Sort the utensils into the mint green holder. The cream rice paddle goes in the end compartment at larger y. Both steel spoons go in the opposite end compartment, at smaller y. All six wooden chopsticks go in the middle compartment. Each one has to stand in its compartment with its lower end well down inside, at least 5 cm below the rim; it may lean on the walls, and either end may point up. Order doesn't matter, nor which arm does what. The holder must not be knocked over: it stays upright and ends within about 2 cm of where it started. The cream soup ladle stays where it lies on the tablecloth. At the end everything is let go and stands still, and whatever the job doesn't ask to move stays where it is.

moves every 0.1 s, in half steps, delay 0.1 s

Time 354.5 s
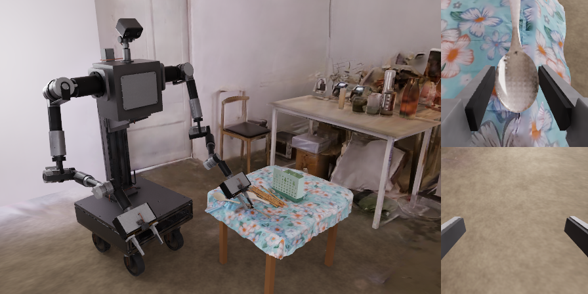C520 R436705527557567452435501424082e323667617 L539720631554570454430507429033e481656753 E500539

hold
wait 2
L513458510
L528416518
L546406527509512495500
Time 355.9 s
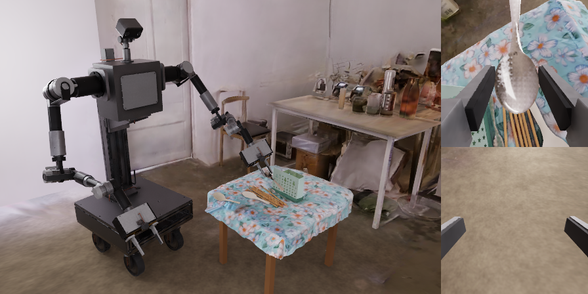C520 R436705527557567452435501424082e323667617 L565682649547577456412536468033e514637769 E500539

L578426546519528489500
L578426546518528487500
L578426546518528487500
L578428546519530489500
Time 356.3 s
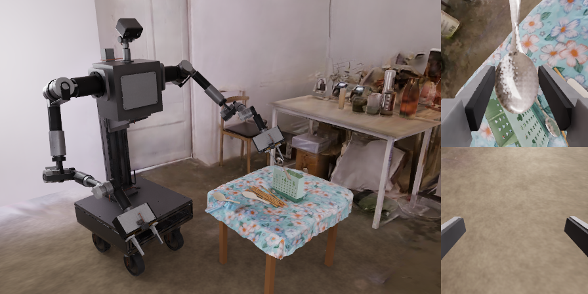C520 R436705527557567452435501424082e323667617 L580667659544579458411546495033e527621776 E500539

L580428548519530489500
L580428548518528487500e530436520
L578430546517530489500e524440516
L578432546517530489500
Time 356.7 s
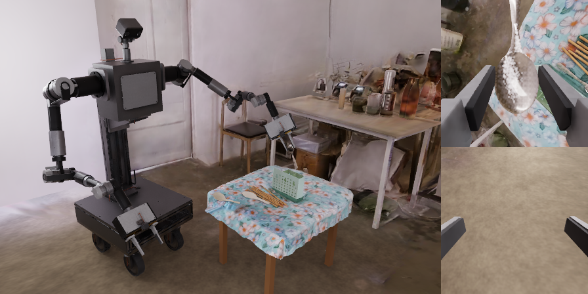C520 R436705527557567452435501424082e323667617 L596653668540582460418552524033e534606781 E500539

L580430548517528489500
L547456528526550478500
L514484507533572467500
L500498500534578463500
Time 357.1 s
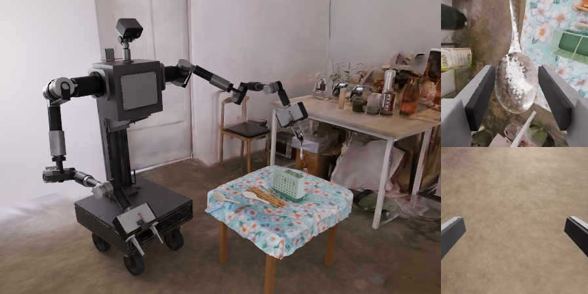C520 R436705527557567452435501424082e323667617 L609642676538584461440555558033e538595783 E500539

L501500502536578462500e500502503
L503498503536576462500e497508497
L502494499534576463500
L500500500536578465500
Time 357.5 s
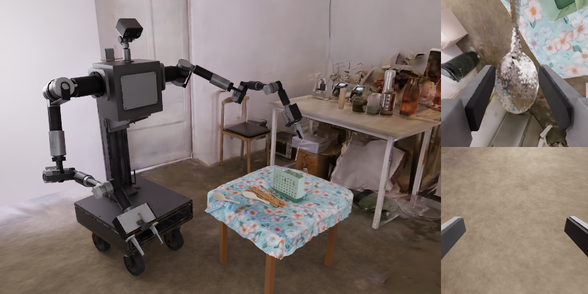C520 R436705527557567452435501424082e323667617 L609643676538584461502541591033e538594783 E500539

L500500500537578463500e499502498
L501498502536576462500e497512497
L499502498533576464500
L500500500519542482500
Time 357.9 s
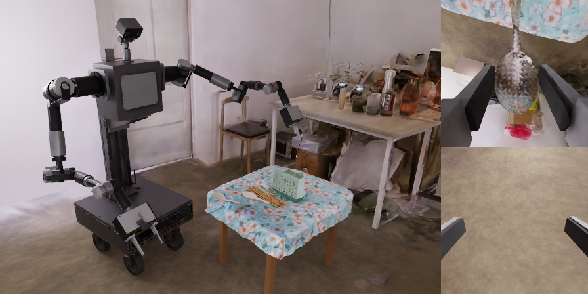C520 R436705527557567452435501424082e323667617 L609643676538584461563507577033e539593783 E500539

L501500502505508496500
hold
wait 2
L505526493e496512493
L516600481498498501500e488542476
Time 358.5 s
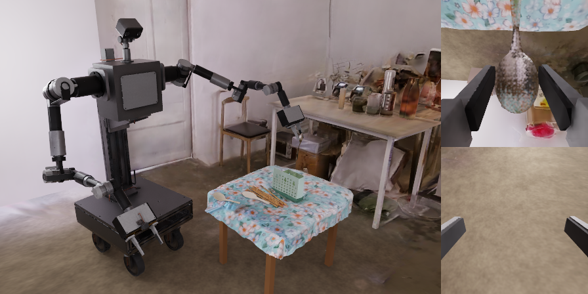C520 R436705527557567452435501424082e323667617 L609643676538584461571500570033e538593783 E500539

L515680474497496503500e478574461
L503726482500496503500e468592456
L489716493e464588460
L483648501e472560476
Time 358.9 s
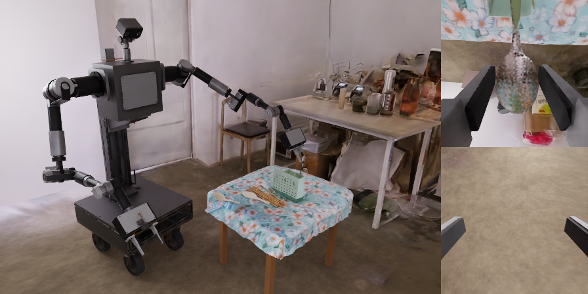C520 R436705527557567452435501424082e323667617 L612679672539583460570502572033e534605777 E500539

L488562502e488526492
L497512500
hold
hold
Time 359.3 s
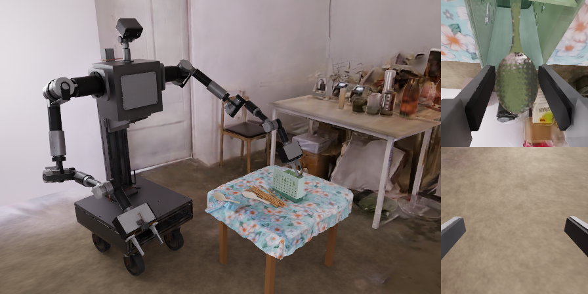C520 R436705527557567452435501424082e323667617 L610693673538584461569502572033e531612774 E500539

hold
L500500500500500500514
L500500500500500500513
hold
hold
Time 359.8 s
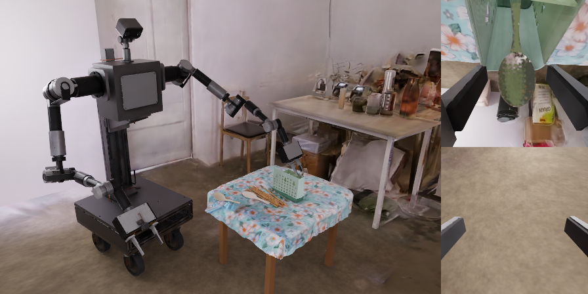C520 R436705527557567452435501424082e323667617 L610693673538584461569502572046e531612774 E500539

hold
hold
L477466525
L452432548
L436426530494486505500
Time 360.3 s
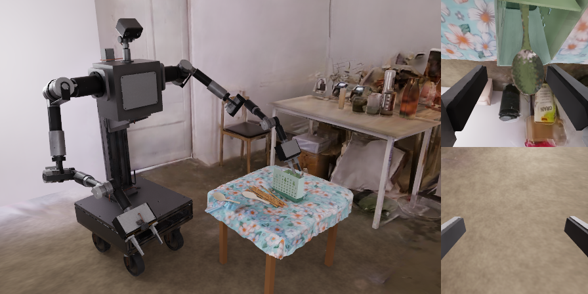C520 R435705526557567452435500424082e322667617 L606687673538584460570502571046e532612778 E500539

L421430496488472513500e491520536
L412428477485470516500e486530512
L414428476483468514500
L450458484472444526460
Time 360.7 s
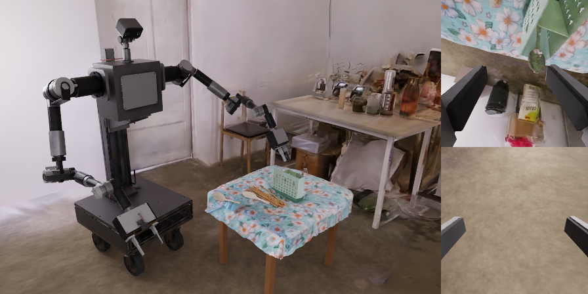C520 R436705527557567452435500424082e323667617 L590672675539584461553514584046e531614788 E500539

L486490493460420539460
L499504498460414542480
L497502500460414542494
L496502498458412543500
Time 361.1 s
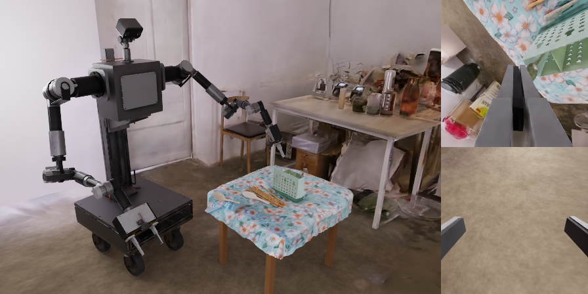C520 R436705527557567452435500424082e323667617 L586668674539583461491546588000e526623784 E500539

L497502497458412543500
L496502495458414543500
L497502497458412543500
L496502498458412543500
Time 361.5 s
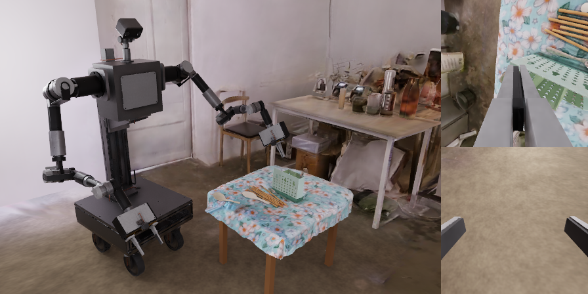C520 R436705527557567452435500424082e323667617 L586668673539583461427554541000e517634777 E500539

L496500495458414543500
L497502497477452525500
L497502497495490504500
hold
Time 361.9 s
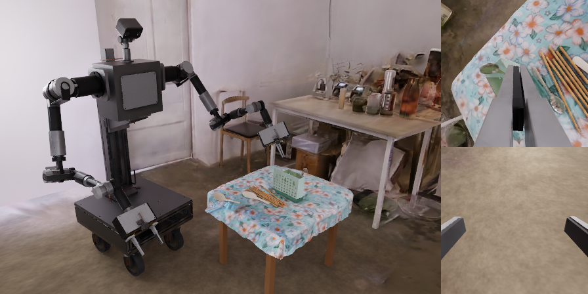C520 R436705527557567452435500424082e323667617 L586668672539583460408538491000e509641769 E500539

hold
hold
hold
L498514501497496503500e495506507
L499550508488486505500e478526524
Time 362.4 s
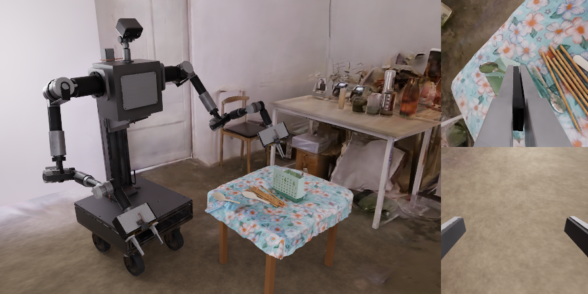C520 R436705527557567452435500424082e323667617 L586669672539583460408538490000e508642770 E500539

L495594522480474507500e455548546
L487632540475464511500e438562566
L474650553470462515500e424564580
L462654564469462516500e416558589
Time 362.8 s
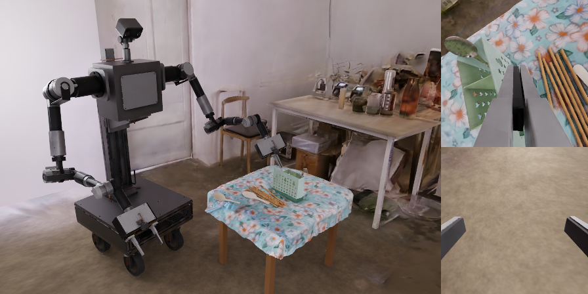C520 R436705527557567452435500424082e322667617 L584689676543578454411529465000e499651779 E500539

L453644571470464515500e416548589
L449622570475470513500e421536583
L453592558481478511500e436524564
L467554538488488508500e460512542
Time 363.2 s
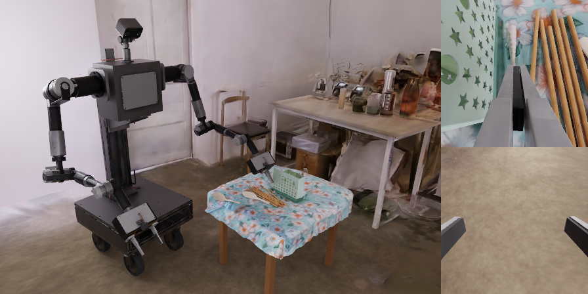C520 R436705526557567452435500424082e322667617 L575716689548572449421509439000e483661796 E500539

L486522517495496504500e483504517
L497506505
hold
hold
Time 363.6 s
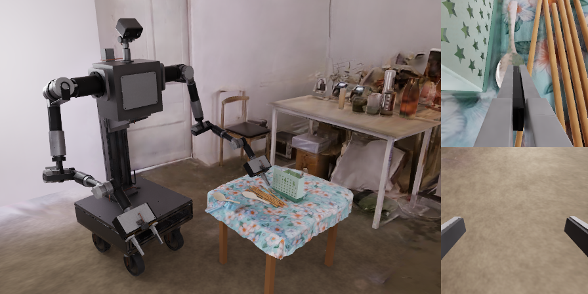C520 R436705527557567452435500424082e323667617 L572721693548571449423505436000e479662800 E500539

hold
L503500497
L506502495
L506502495
L507502496
L507502496
L507502496
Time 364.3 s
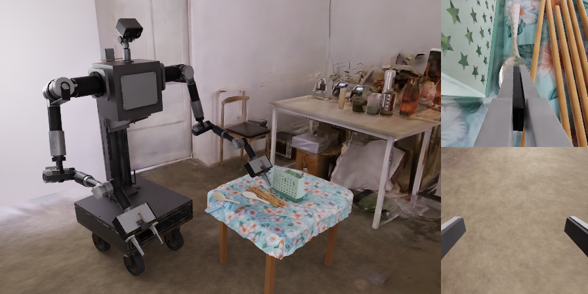C520 R436705527557567452435500424082e323667617 L574721693548571449424505436000e480662799 E500539

L506502495
L506502495
L507502496
L507502496
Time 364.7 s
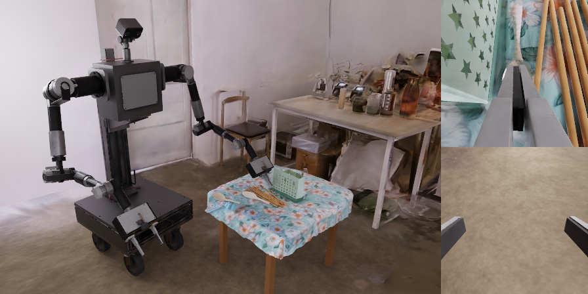C520 R436705527557567452435500424082e323667617 L576721692548571449424505436000e481661798 E500539

L507500496
L507500496
L506502495
L506502495
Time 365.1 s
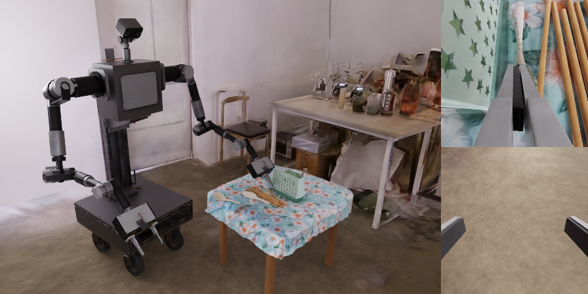C520 R436705527557567452435500424082e323667617 L577722692548571449424505436000e482661797 E500539

L505504496
L502506499
L500508500
L500508500
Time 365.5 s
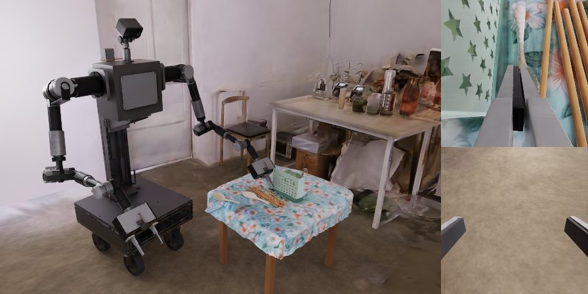C520 R436705527557567452435500424082e323667617 L578723691548571449424505436000e483661797 E500539

L500508500
L500508500
L500508500
L500508500
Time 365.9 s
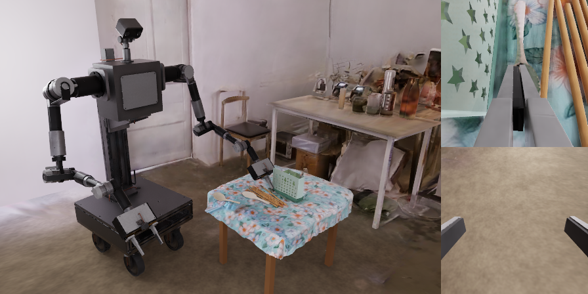C520 R436705527557567452435500424082e323667617 L578724691548571449424505436000e482661796 E500539

L500508500
L500508500
L500508500
L500506500
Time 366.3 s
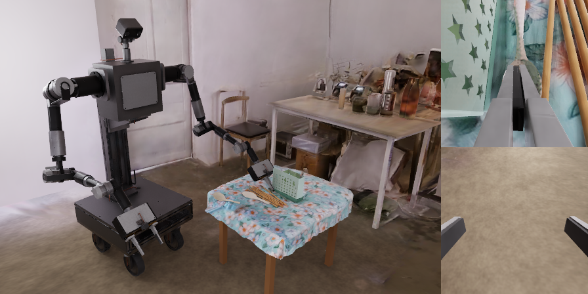C520 R436705527557567452435500424082e323667617 L578726691548571449424505436000e482661796 E500539

L498504501
L497506503
L497508503
L497506503
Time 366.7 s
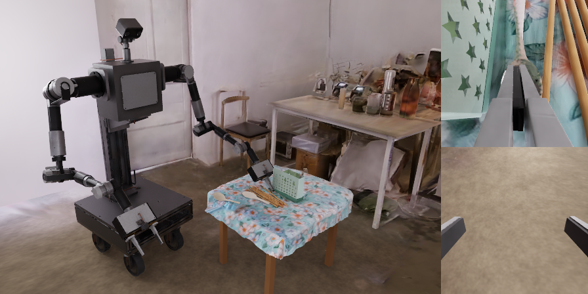C520 R436705527557567452435500424082e323667617 L578727691548571448424505436000e482661796 E500539

L497504503
L497506503
L497508503
L500500500
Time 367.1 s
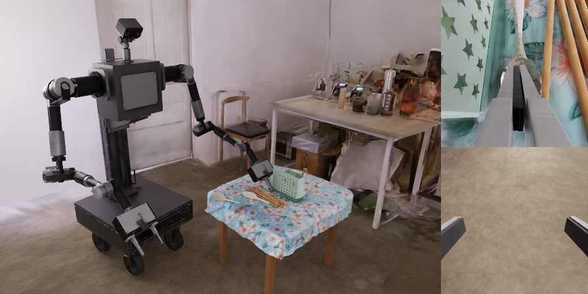C520 R436705527557567452435500424082e323667617 L578727691549570448423505436000e482661796 E500539

L500500500
hold
hold
L492506509
L486510517
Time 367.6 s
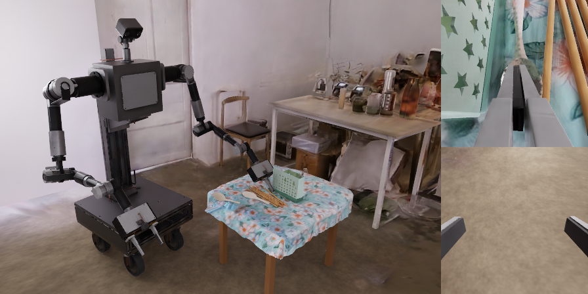C520 R436705527557567452435500424082e323667617 L578727691549570448423506436000e481662796 E500539

L487508516
L484506516
L481504521
L479504525
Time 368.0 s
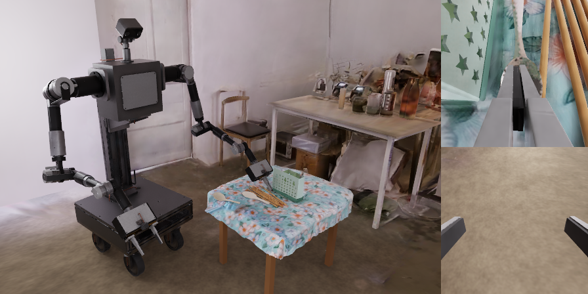C520 R435705526557567452435500424082e322667617 L575727693549569447423505436000e478662799 E500539

L478504524
L477504525
L477502525
L478502524
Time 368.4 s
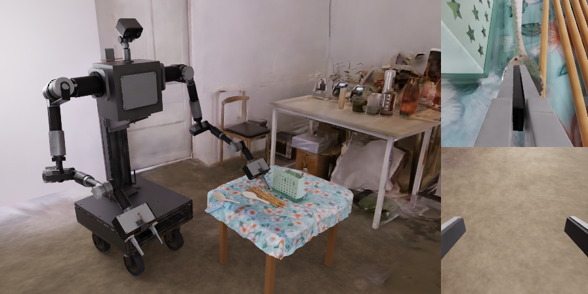C520 R435705526557567452435500424082e322667617 L571726697549569447423506436000e475663804 E500539

L480504522
L482506526
L486504527
L486504530
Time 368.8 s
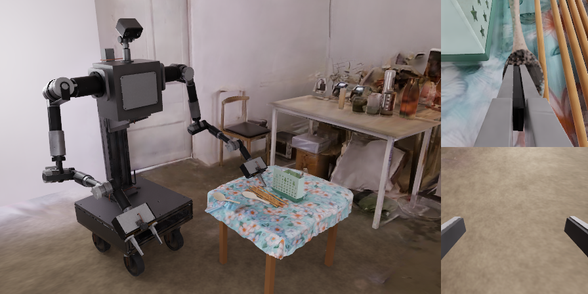C520 R435705526556567452435500424082e322667617 L568726701549569447423505436000e472663808 E500539

L488504529
L489504528
L490504525
L491504521
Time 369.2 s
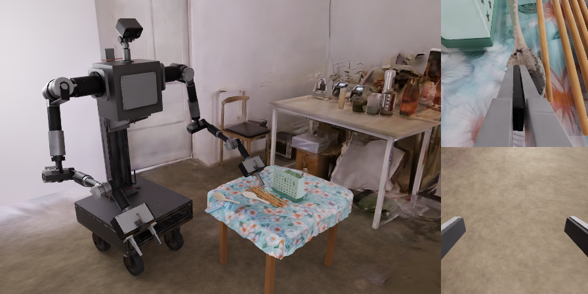C520 R434705526556567452434500424082e322667617 L566726706549569447423505437000e471662813 E500539

L493502519
L498478510
L501456502
L502470493497500503540
